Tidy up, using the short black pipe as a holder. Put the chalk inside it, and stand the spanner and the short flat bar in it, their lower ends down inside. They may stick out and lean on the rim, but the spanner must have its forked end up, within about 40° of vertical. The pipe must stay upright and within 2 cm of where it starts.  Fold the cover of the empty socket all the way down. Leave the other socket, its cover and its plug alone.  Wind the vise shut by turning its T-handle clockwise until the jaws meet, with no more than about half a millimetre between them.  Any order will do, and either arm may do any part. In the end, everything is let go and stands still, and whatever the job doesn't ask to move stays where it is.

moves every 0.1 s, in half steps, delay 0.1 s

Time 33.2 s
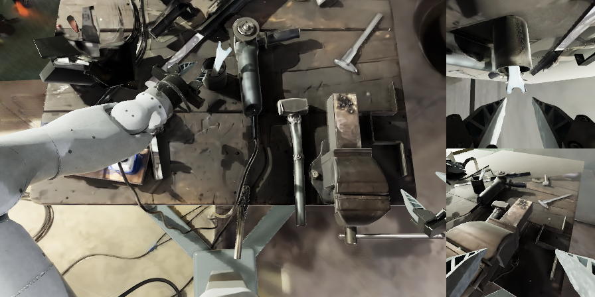C575 R602673281466559573590499543082e602644160 L489691354553542574421493561031e422607264

L459514478485510555500
L457516476481514559500
L455516476479518557500
L455516478477520555500
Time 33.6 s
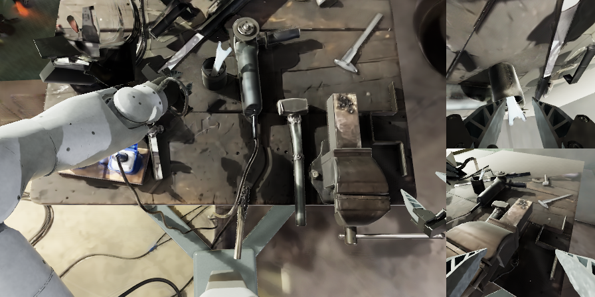C575 R602673281466559573590499543082e602644160 L479697348536570562433473569031e428595262

L451518480475522555500
L453516480475524553500
L453518480470526549500
L453520480468526548500
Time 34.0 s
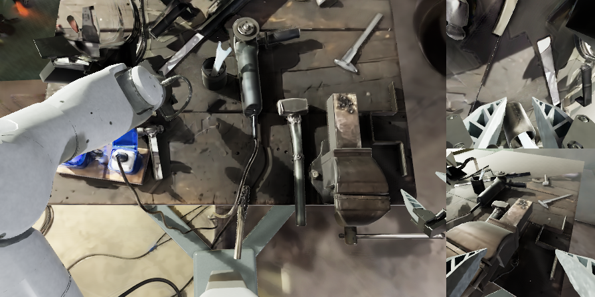C575 R602673281466559573590499543082e602644160 L469701342513590541458468585031e441589263

L451520482466526546500
L453526476462528544500
L457524480464526538500
L461522480463524532500
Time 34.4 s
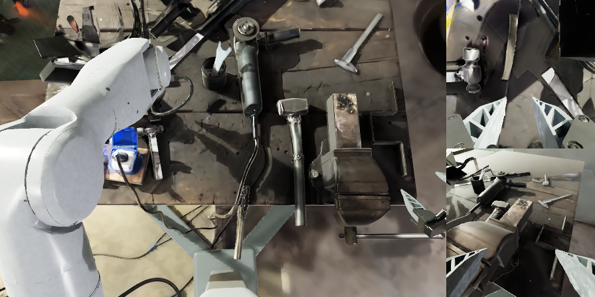C575 R602673281466559573590499543082e602644160 L458705337488598516485483597031e454591267

L471518487473518521500
L482514495481512515500
L494508496490506508500
L502506500
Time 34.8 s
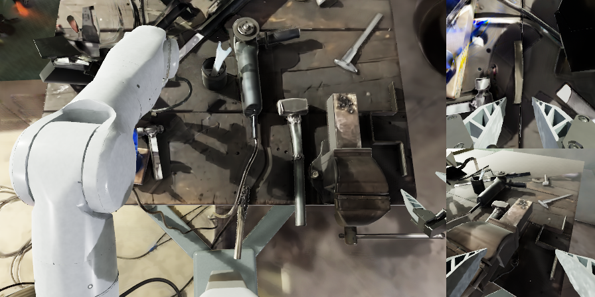C575 R602673281466559573590499543082e602644160 L452708334475597500497499600031e461598271

L504504500
L504502498
L502502498
L502502498
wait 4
L498518498500494500500
L494536498500490500500
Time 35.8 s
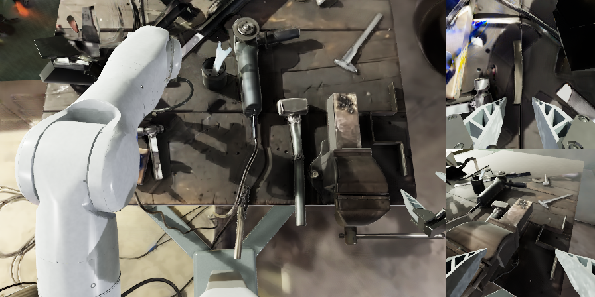C575 R602673281466559573590499543082e602644160 L453709334474597500497499600031e461600271

L490552500500488498500
L490558500500486498500
L490546500500490500500
L496532500
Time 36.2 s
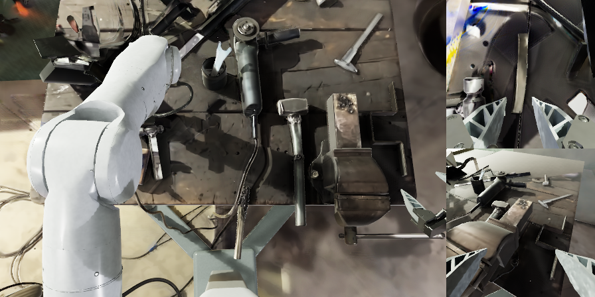C575 R602673281466559573590499543082e602644160 L451719334475597497489500599031e461606274

L498516504
L498510502
L498506504
L498506502
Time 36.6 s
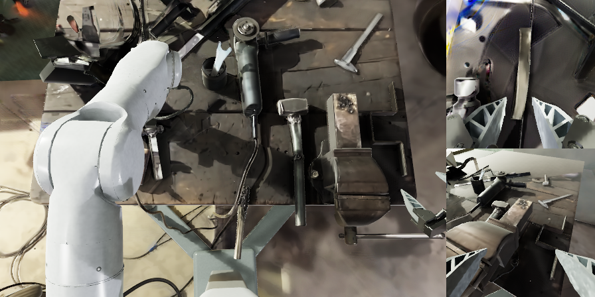C575 R602673281466559573590499543082e602644160 L451722334474597497489500599031e461609275

L498504502
L500504500
L500504500
L500504498
L500504498
L500504498
L500504498
L500504498
L500504498
L500504498
L500504498
L500504498
L500504498
L500506498
L500508498
L500508498
L500508498
L500508498
L500508496
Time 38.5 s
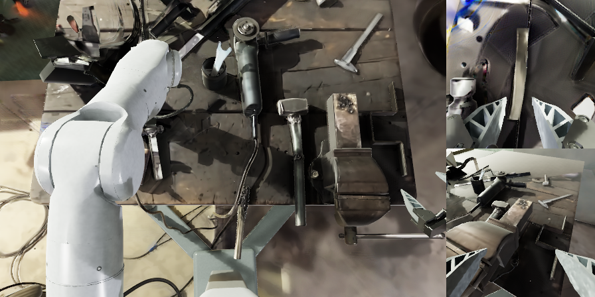C575 R602673281466559573590499543082e602644160 L451722335474597498488499599031e461609275

L500508496
L500508496
L500508496
L500508496
L500508494
L500508494
L500508496
L500508496
L500508494
L500506494498500500475
L500504494498500500475
L500502496498500500486
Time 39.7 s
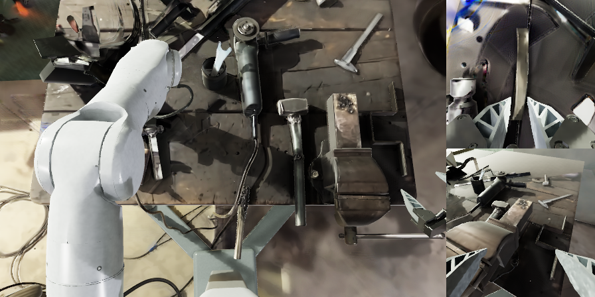C575 R602673281466559573590499543082e602644160 L451722335474597498488499599018e461609275

L500502496500500498490
L500504496500500498490
L502504496498500500490
L500504496
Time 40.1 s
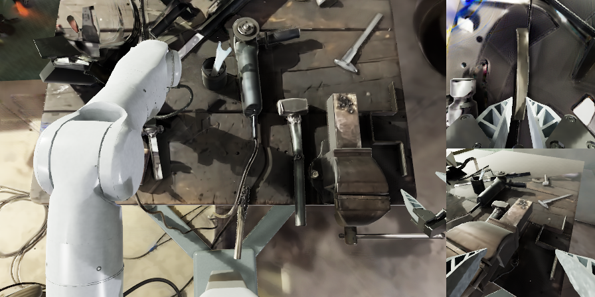C575 R602673281466559573590499543082e602644160 L451722334474597498488499599016e460609275

L500504496
L500504496
L500502496
L500504496
L500504496
L500504496
L500502496
L500502496
L502482500
L502460502
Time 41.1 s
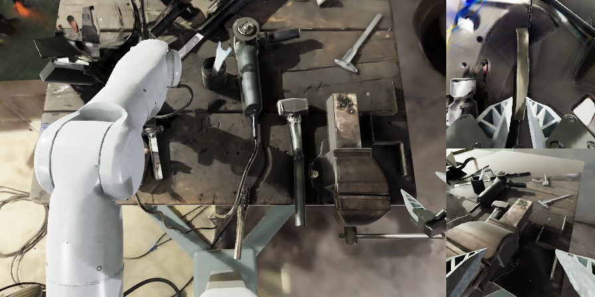C575 R602673281466559573590499543082e602644160 L451722334474597497488500599016e460608275

L521430517514492489490
L537410530529484481490
L552408536537476472490
L558414539538472466490
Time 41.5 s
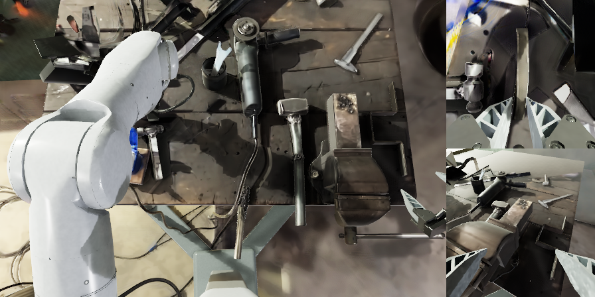C575 R602673281466559573590499543082e602644160 L456710337483598507479489597016e457599271

L560420537536472460490
L560422537534472458490
L562428537532472456490
L564432537532474454490
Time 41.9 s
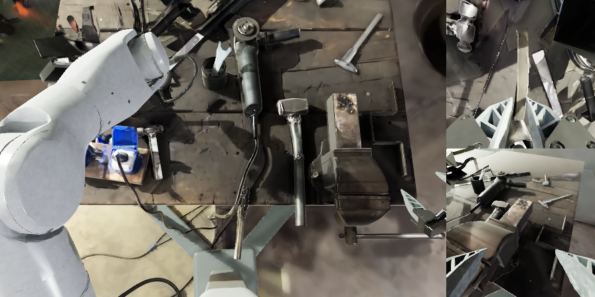C575 R602673281466559573590499543082e602644160 L469696345506595531454475585016e447588264

L562438535528476453490
L562440533526478451490
L562444535524478449490
L562448535521480447490
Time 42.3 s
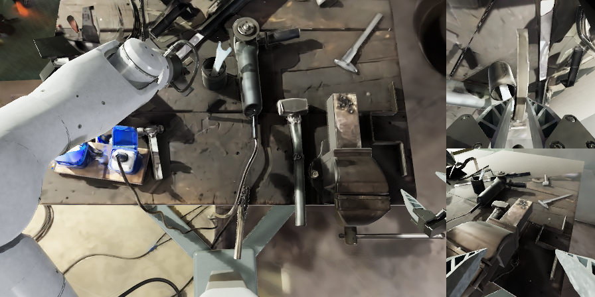C575 R602673281466559573590499543082e602644160 L481684353529580552432479570016e436588260

L560458533519482447490
L558462533517484445490
L545474524512490457490
L531484517507492470490
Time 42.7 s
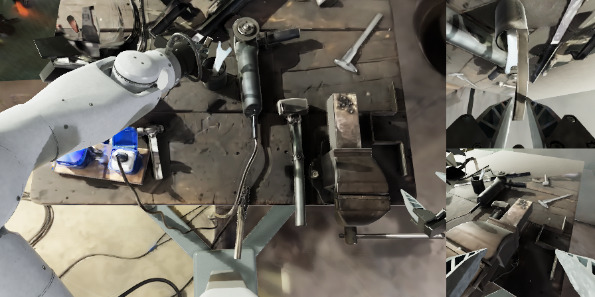C575 R602673281466559573590499543082e602644160 L494676360548558566420498560016e429594261

L515490511503496486490
L502494506
L498492506
L500492504
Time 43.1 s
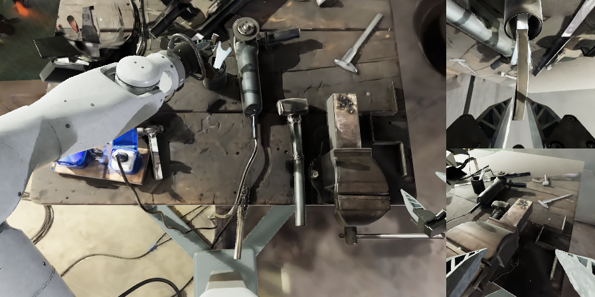C575 R602673281466559573590499543082e602644160 L496675361551552568418504558016e428597262

L500492504
L500494502
L500494502
L500496502
L500496502
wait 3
L500516504
L502534506
L502558502
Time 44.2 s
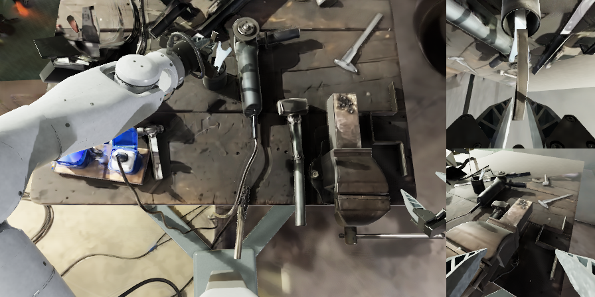C575 R602673281466559573590499543082e602644160 L496675362551551569418504558016e428598263

L504568498
L498572496
L498568494
L498552494
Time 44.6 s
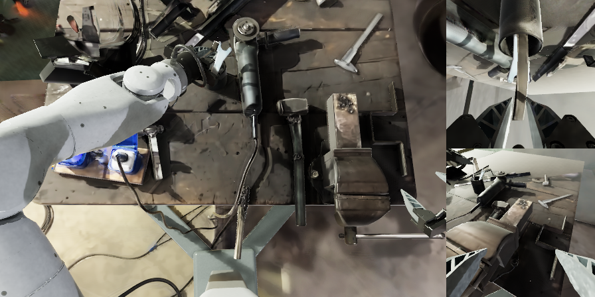C575 R602673281466559573590499543082e602644160 L497686362552551569419504558016e429604267

L500536494
L500524496
L498522496
L498516498
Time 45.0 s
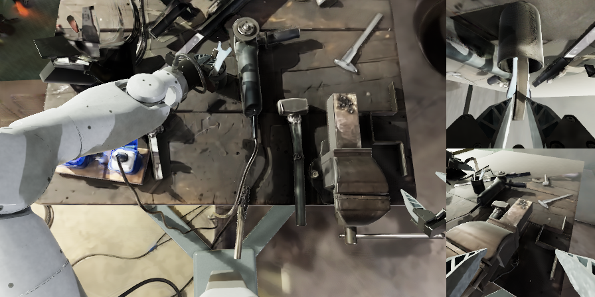C575 R602673281466559573590499543082e602644160 L496692362552551569419504558016e430607268

L500510498
L502506498
L502506498
L502506498
L500506498
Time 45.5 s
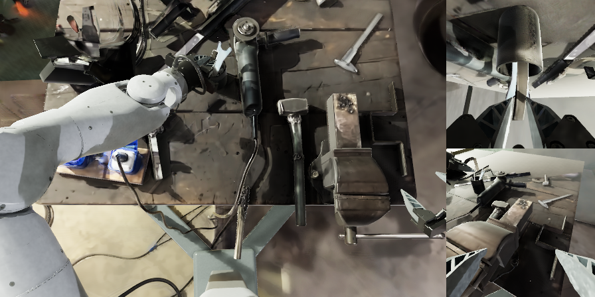C575 R602673281466559573590499543082e602644160 L496693362551551569418504558016e430608269

L500504500
hold
hold
hold
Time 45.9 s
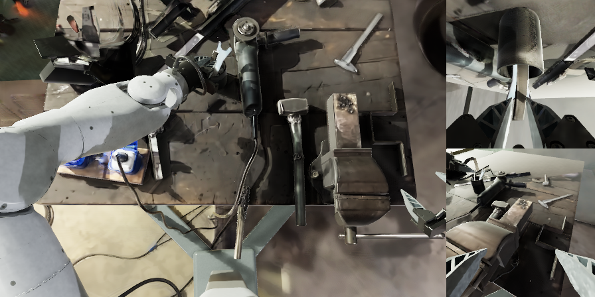C575 R602673281466559573590499543082e602644160 L496694361551552569419504558016e430608269

hold
L500500500500500500516
L500500500500500498516
L500500500500500498512
hold
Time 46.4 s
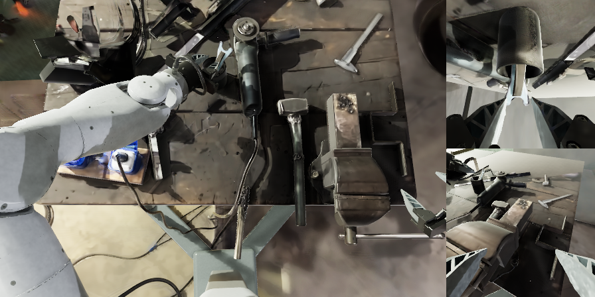C575 R602673281466559573590499543082e602644160 L496694362551551569418504558030e430608269

hold
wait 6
L491490488
L483480477
L472458465
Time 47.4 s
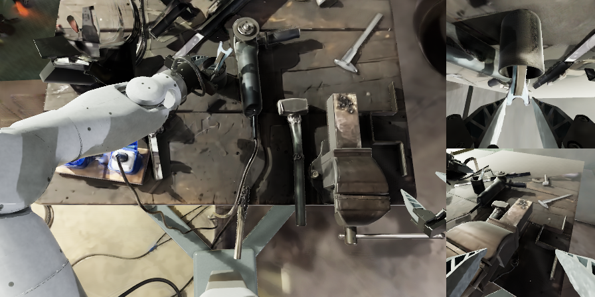C575 R602673281466559573590499543082e602644160 L495693360552551568419505558031e429607267

L466442460
L464418458
L464406456
L470402463
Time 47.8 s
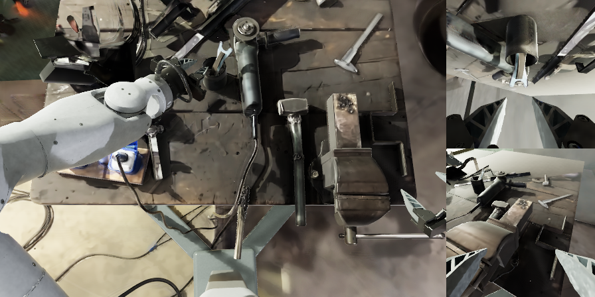C575 R602673281466559573590499543082e602644160 L489681352552552568419506558031e421598259

L474412467
L481434477
L485454483
L494478490
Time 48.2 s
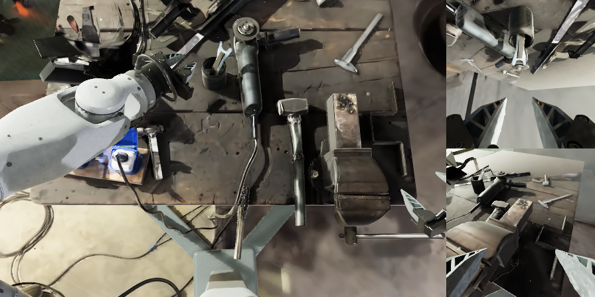C575 R602673281466559573590499543082e602644160 L485666346552551569419505558031e415590247

L498492496
hold
hold
R493496476504500502460
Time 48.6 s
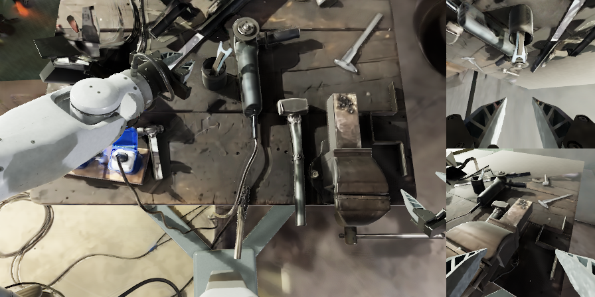C575 R602673281466559573590499543082e601644159 L484664346552551569418505558031e414589245

R488494455510500506460
R482492419516502509460
R475492395521504513460
R467524391523510513462
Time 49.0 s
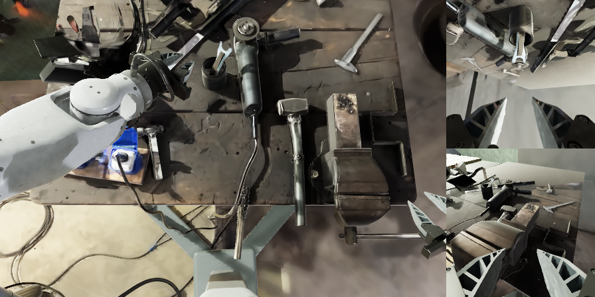C575 R598671270461550578589499545030e588646151 L484664345552551569419505558031e414589245

R461554398525516513478
R454578418523518515500
R453594436521520513500
R463584482517518511500
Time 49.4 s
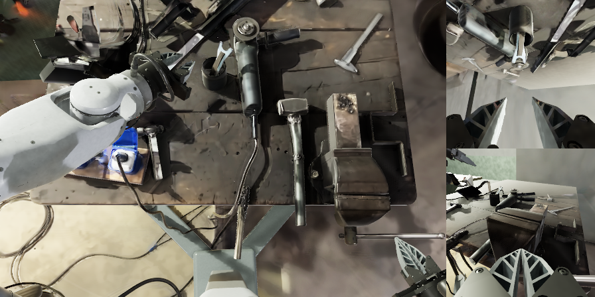C575 R589683251465534587592498538000e558650144 L484664345552551569419505558031e414589245

R473568517512514509500
R486536541508506506500e506526510
R496516544e530516503
R497506526
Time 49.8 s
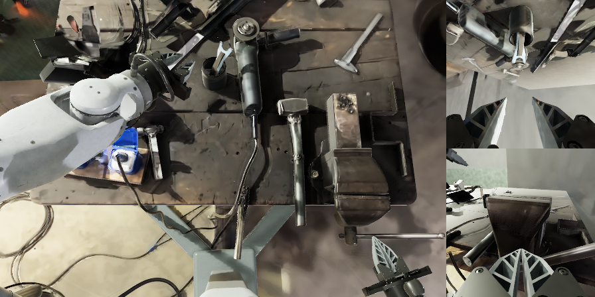C575 R585695254471526592595500530000e548656146 L484664345552551569419505558031e414589245

R496502510
hold
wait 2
R512510501
R524518501
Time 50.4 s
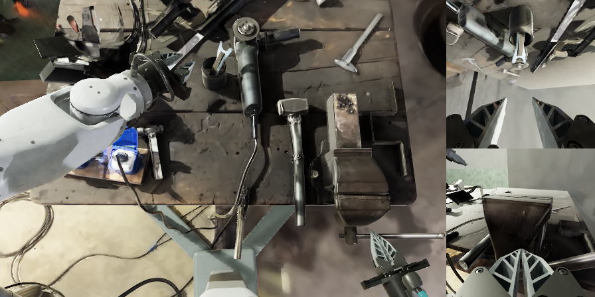C575 R585695257470526592595500531000e551658146 L484664345552551569419505558031e414589245

R534538500
R540552500
R528564501
R512568503
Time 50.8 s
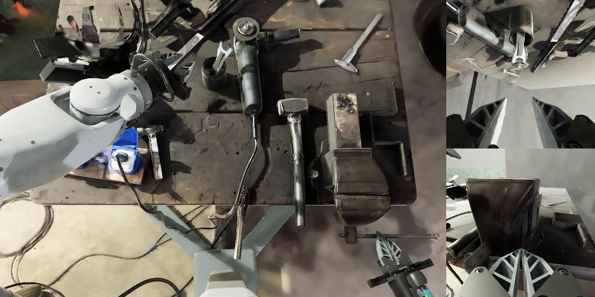C575 R591704256470526592595500531000e556662148 L484664345552551569419505558031e414589245

R492570502
R480568503
R464560502
R452552500
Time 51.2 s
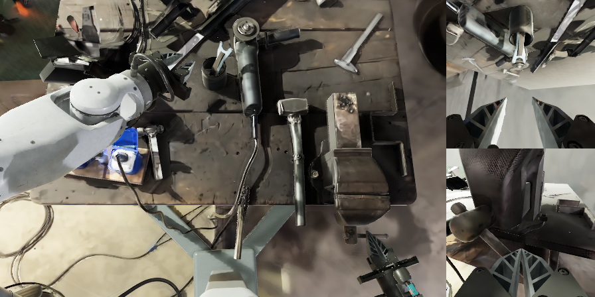C575 R589717257470526592595499532000e556668151 L484664345552551569419505558031e414589245

R438536501
R432524501
R426502502
R424488500e465464482
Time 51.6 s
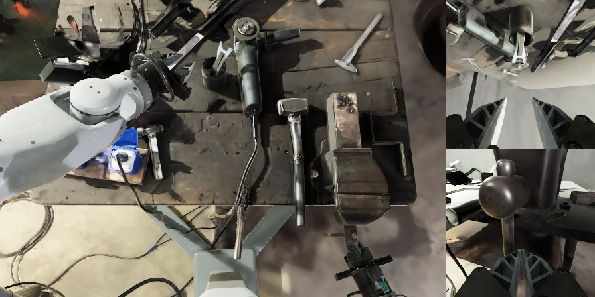C575 R578724257470526592595499531000e549668152 L484664345552551569419505558031e414589245

R430468499e477450475
R434458497
R450442500
R464434502e499436472
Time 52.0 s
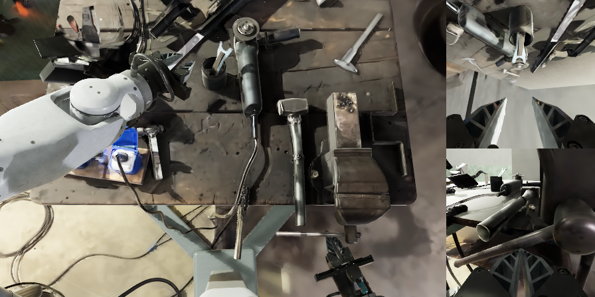C575 R565718257470527592595500531000e544660148 L484664345552551569419505558031e414589245

R482426501e523430469
R492422500
R512422503
R528424505e541450482
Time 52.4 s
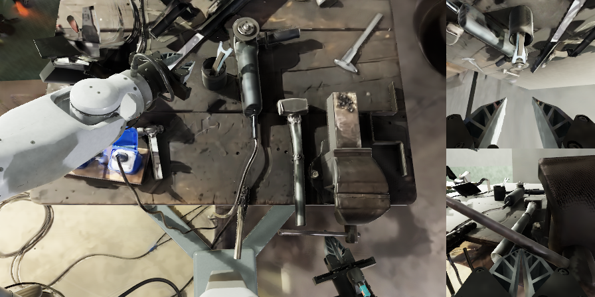C575 R563706257470527591595501531000e545648144 L484664345552551569419505558031e414589245

R544438506e557460485
R552452503
R564474501
R570488501
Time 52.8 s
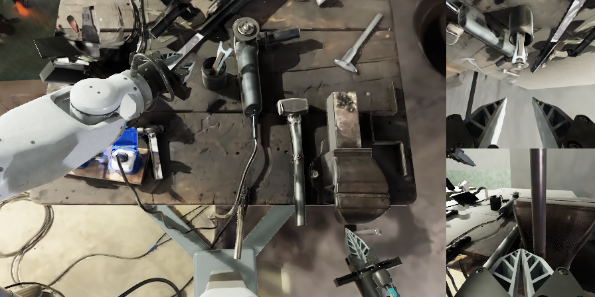C575 R572694258470526592595501531000e554643142 L484664345552551569419505558031e414589245

R572508501
R570520503
R560538503
R554550503
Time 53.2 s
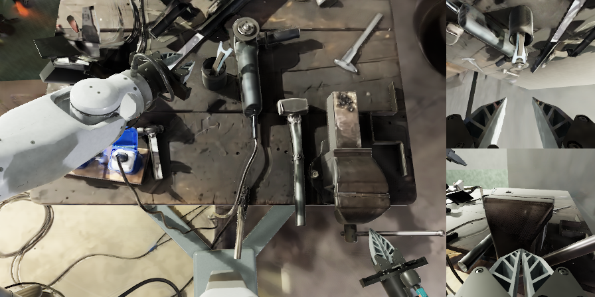C575 R586696258470526592595500531000e563646143 L484664345552551569419505558031e414589245

R536560502
R522568503
R506558502
R498544502
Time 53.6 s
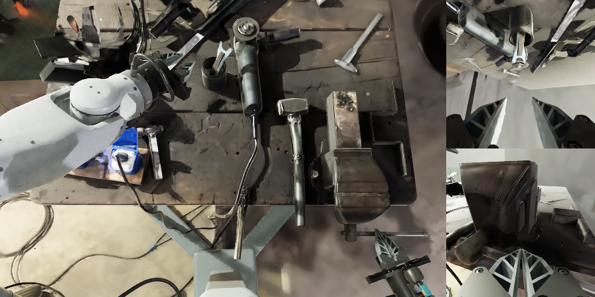C575 R592708258470526592595500531000e569654146 L484664345552551569419505558031e414589245

R496526502
R498516500
R498508500
R496506498
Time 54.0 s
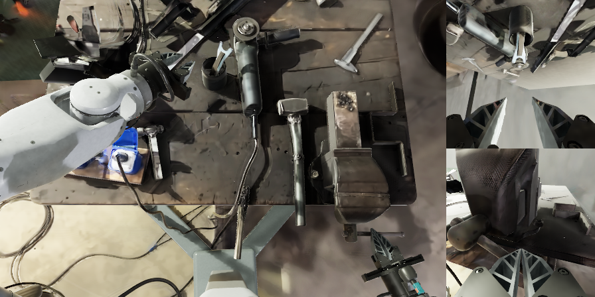C575 R592713258470525592595500531000e570657147 L484664345552551569419505558031e414589245

R496506498
R496506498
R496506496
R496506496
R496506498
R496506498
R496506496
R496506496
R496506498
R496506498
R496506496
R500494490
R503484482
R508482454
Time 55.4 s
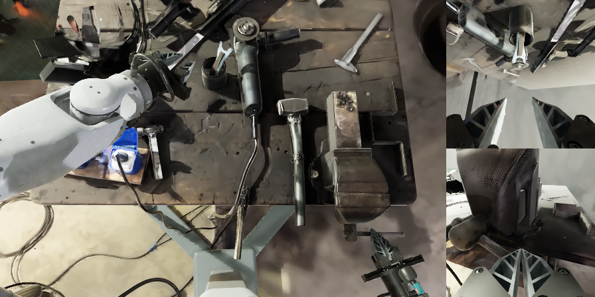C575 R592712257470526592595500531000e569656147 L484664345552551569419505558031e414589245

R513486431
R513494433
R512496449
R507496474
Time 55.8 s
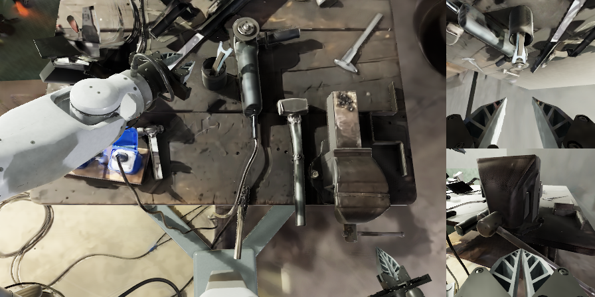C575 R593710247469526592595500532000e566651144 L484664345552551569419505558031e414589245

R506498490
R504496498
R504496498
hold
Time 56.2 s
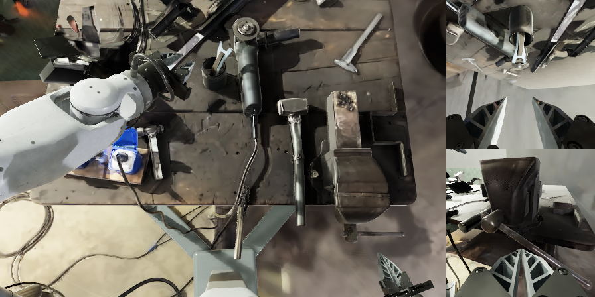C575 R594710244470526592595500531000e566649144 L484664345552551569419505558031e414589245

hold
hold
hold
hold
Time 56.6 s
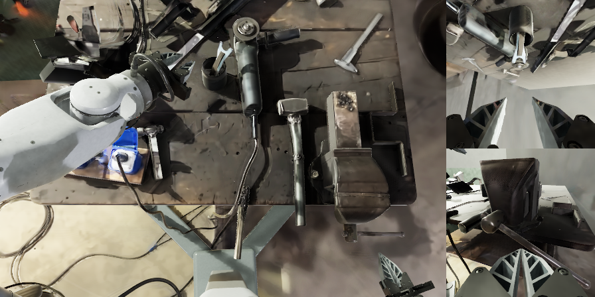C575 R594709244470526592595500531000e566649144 L484664345552551569419505558031e414589245

hold
hold
hold
hold
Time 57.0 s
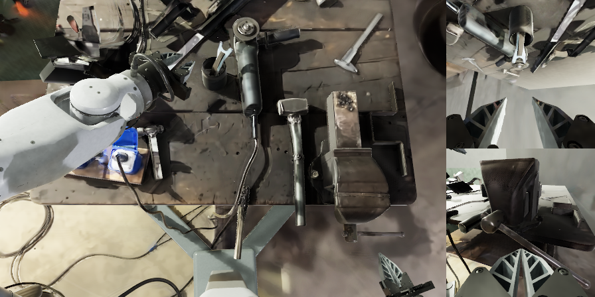C575 R594709244470526592595500531000e566649144 L484664345552551569419505558031e414589245

hold
hold
hold
hold
